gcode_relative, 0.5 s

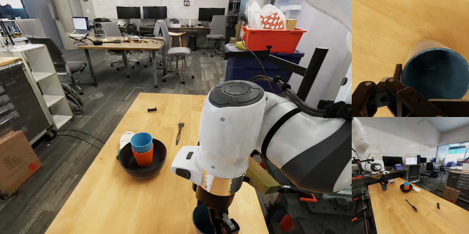R 407 228 68, 0 0 -100, -49 87 0, 77. Camera 458 451 507, 11 -84 -54, -99 -13 0

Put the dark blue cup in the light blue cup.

G91 G1 X8.9 Y-14.0 Z84.7 A-0.2 B0.0 C-1.5 S37.1
